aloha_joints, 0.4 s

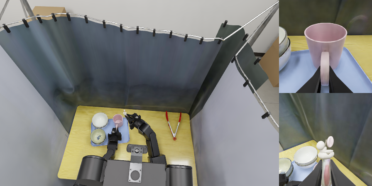R joints -10 -9 17 -101 -12 32 35, 426 95 249, 60 79 -11, 79 -61 -2, 14. L joints -7 -18 -28 97 16 28 -7, 405 181 60, 96 -1 -26, -2 -100 0, 11. Camera -137 -8 1357, 57 2 -82, 7 -100 2
[-0.119, -0.311, -0.492, 1.696, 0.283, 0.495, -0.121, 0.11, -0.179, -0.154, 0.300, -1.768, -0.209, 0.567, 0.618, 0.14]

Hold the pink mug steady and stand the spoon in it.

[-0.119, -0.311, -0.492, 1.696, 0.283, 0.496, -0.121, 0.00, -0.355, -0.184, 0.469, -1.511, -0.200, 0.493, 0.410, 0.00]
